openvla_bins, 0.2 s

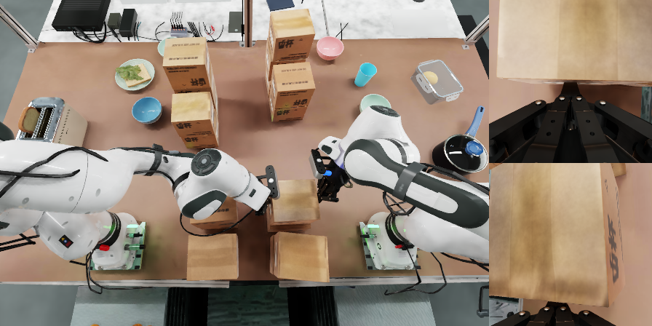R 244 122 815, -26 70 66, -4 -70 72, 0. L 75 129 813, 46 38 81, 7 89 -46, 1. Camera 1025, -1 -36 -93

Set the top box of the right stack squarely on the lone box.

127 129 131 127 128 128 0 129 130 131 128 128 128 0
